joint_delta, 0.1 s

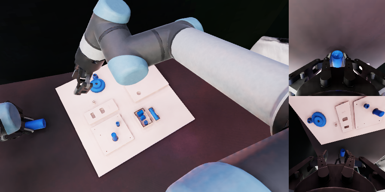R joints -169 -69 98 -125 -61 103, 560 116 164, 0 50 -87, -100 0 1, 52. L joints -173 -65 114 -135 -120 -82, 519 322 34, 0 -50 -87, 100 0 1, 31. Camera 154 2 753, 47 -11 -88, -23 -97 0

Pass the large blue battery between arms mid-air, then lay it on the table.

R500500500500500500499 L501506504493500500469
